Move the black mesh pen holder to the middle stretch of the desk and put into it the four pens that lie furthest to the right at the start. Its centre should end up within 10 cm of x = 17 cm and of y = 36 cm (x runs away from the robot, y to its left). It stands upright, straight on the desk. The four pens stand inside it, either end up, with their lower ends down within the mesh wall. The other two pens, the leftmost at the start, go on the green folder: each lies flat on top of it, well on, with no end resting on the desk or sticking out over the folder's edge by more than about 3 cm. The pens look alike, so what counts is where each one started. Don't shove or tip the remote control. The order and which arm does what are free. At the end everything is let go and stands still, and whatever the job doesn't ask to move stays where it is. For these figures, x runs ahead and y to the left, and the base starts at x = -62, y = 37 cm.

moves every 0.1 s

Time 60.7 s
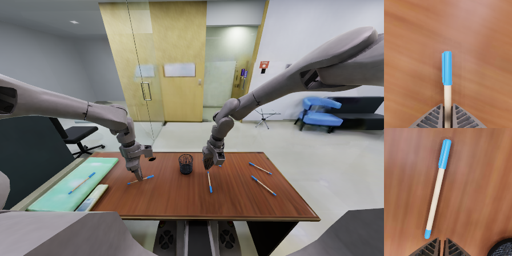C528 R522636372485598514402488484003e590506320 L425641359499600501536501407007e397499305 E500527

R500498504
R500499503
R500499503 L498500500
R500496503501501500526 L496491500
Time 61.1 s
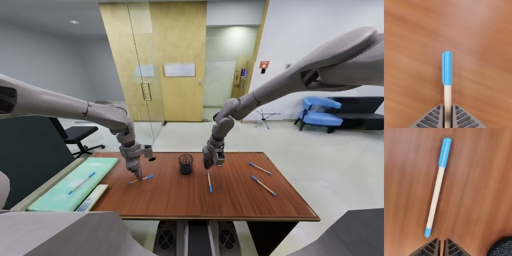C528 R521635373485598515402488485009e591506320 L425640359499600501535501406007e397498304 E500527

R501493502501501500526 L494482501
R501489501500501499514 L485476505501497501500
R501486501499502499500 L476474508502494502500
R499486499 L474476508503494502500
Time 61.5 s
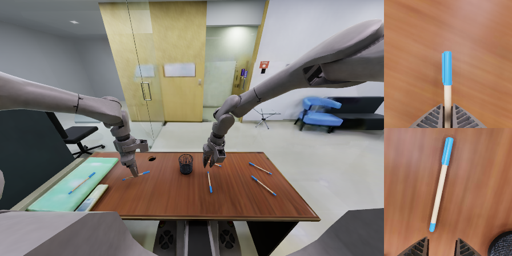C528 R523632374487598515402489486028e590504319 L419632360498600502539502408007e395495300 E500527

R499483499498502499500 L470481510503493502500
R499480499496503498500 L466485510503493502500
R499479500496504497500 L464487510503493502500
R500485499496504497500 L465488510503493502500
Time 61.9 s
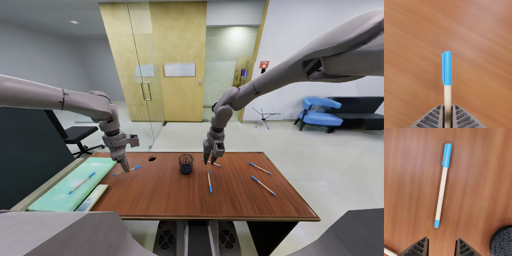C528 R524625373491599511401492492028e588501320 L406626363495600505547507412007e392493295 E500527

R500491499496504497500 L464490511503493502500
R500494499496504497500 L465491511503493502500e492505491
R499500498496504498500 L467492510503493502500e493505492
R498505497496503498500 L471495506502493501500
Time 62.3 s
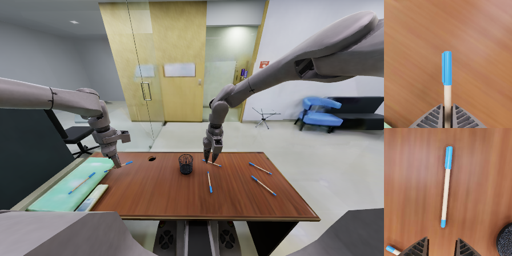C528 R526624374496600507400497499028e585501321 L393623367492599508555511417007e389494292 E500527

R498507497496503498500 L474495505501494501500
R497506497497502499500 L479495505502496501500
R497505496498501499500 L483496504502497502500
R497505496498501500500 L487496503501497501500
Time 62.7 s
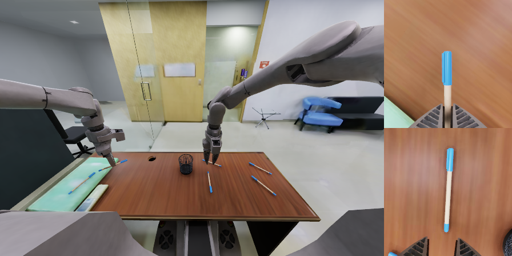C528 R526626374499600504400499502028e582504323 L386621369490599509559513420007e389494291 E500527

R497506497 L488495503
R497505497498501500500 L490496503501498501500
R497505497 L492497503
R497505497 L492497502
